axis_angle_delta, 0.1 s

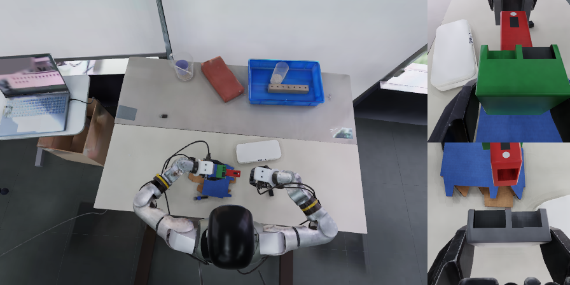R 230 -118 117, 16 63 -76, 99 -13 10, 51. L 247 15 115, -2 -91 -42, -99 8 -13, 52. Camera 43 50 1084, 32 0 -95, 3 -100 1

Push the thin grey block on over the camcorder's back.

right position: 0.5 1.2 0.7; rotation: -0.33 -0.72 0.61 1.5; gripper: 1.0
left position: 0.0 0.0 0.0; rotation: 0.94 0.14 -0.31 0.1; gripper: 1.1
